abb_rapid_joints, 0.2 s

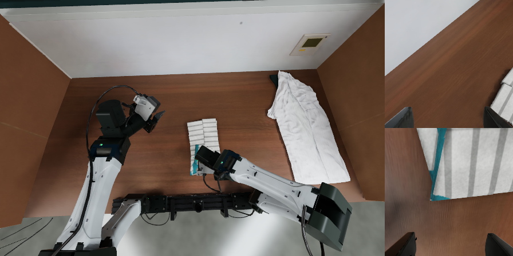R joints 53 80 48 -61 11 -36, 148 -103 96, 14 -15 -98, 99 1 14, 49. L joints -3 68 54 -17 32 31, 353 152 286, 71 -56 -42, -67 -71 -20, 50. Camera 62 26 804, 37 -1 -93, -4 -100 -1
T_ROB_R: MoveAbsJ [53.3,79.5,48.4,-60.9,11.4,-36.1], vmax, fine, tool0;
T_ROB_R: g_MoveTo 49.4;
T_ROB_L: MoveAbsJ [-2.7,67.5,53.7,-17.3,31.5,30.9], vmax, fine, tool0;
T_ROB_L: g_MoveTo 50.2;

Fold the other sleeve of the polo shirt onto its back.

T_ROB_R: MoveAbsJ [49.1,74.8,50.9,-63.5,11.0,-40.5], vmax, fine, tool0;
T_ROB_R: g_MoveTo 50.2;
T_ROB_L: MoveAbsJ [-5.6,67.4,54.2,-22.6,29.1,39.0], vmax, fine, tool0;
T_ROB_L: g_MoveTo 50.0;
